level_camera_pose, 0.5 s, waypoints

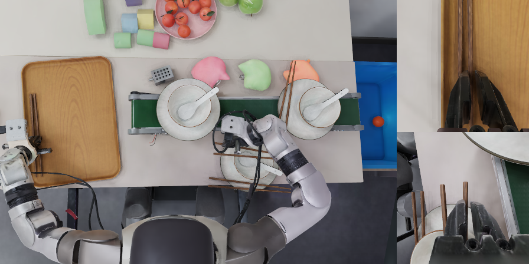R 149 858 67, -54 82 -19, 17 33 93, 5. L -396 919 87, -5 88 47, 99 -1 13, 7. Camera 934, 8 99 12, 100 -8 0
R537714267446582481517533593005 L401730272495588547599499513007

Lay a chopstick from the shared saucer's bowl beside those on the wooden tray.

R534701269439579491526531592000 L405722273495588547599499513006
